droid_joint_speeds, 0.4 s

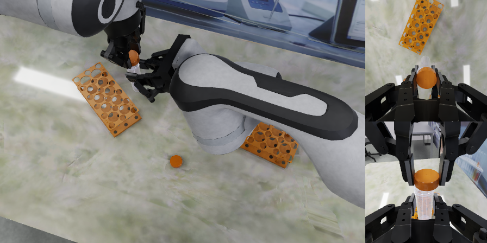R joints 130 -58 -96 -135 27 177 -144, 499 164 242, 12 89 -43, 99 -13 0, 27. L joints 21 -7 -25 -127 -4 120 -130, 504 174 295, -1 -1 -100, 99 -13 -1, 32. Camera 172 -50 872, 36 12 -93, 31 -95 0

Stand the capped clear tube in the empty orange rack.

[0.00, 0.01, 0.00, 0.00, 0.00, 0.00, 0.00, 0.99, 0.00, 0.03, 0.00, -0.04, 0.01, 0.06, -0.01, 1.00]
